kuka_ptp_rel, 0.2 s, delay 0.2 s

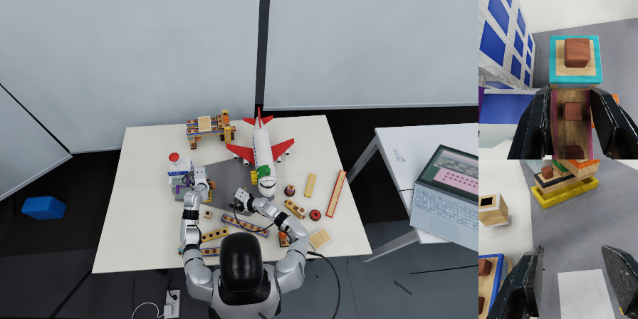R joints -59 -34 52 19 47 21 19, 371 21 54, 44 75 -50, 86 -51 0, 52. L joints -70 27 -7 31 -52 68 31, 458 146 107, 71 0 -70, 1 -100 1, 31. Camera -83 6 1153, 52 -3 -85, -9 -100 -2

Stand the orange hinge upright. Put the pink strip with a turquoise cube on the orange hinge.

R: GRIP(52.8)
L: PTP_REL {A1 0.14, A2 -0.11, A3 -0.27, A4 0.37, A5 0.41, A6 -0.65, A7 -0.48}
L: GRIP(18.2)
